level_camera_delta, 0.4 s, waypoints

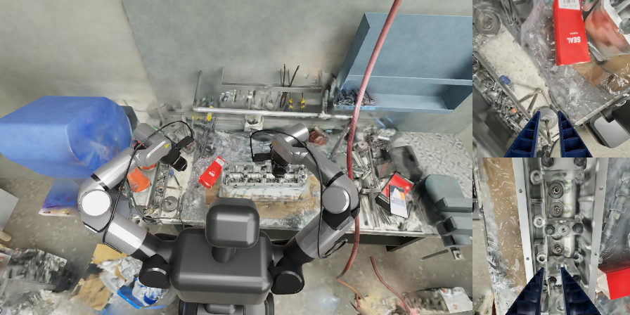R 180 992 552, -5 100 8, 3 -7 100, 20. L -235 973 561, 16 97 21, 78 0 -62, 20. Camera 1207, 0 85 53, 100 -1 0

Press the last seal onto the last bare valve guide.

R323509463492497513501 L500500500500500500501
